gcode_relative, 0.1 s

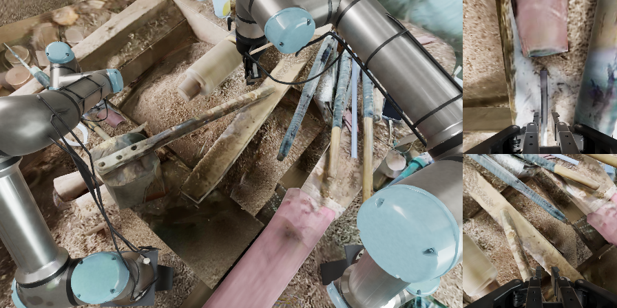R 500 -2 347, 0 0 -100, -99 -16 0, 18. L 694 661 17, 14 23 -96, -77 64 5, 21. Camera -17 48 968, 42 1 -91, -2 -100 -2

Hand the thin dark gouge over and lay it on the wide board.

T1 G91 G1 X0.0 Y0.0 Z0.0 A0.0 B0.0 C0.0 S18.2
T2 G91 G1 X0.2 Y0.0 Z1.5 A0.0 B0.0 C0.0 S21.2
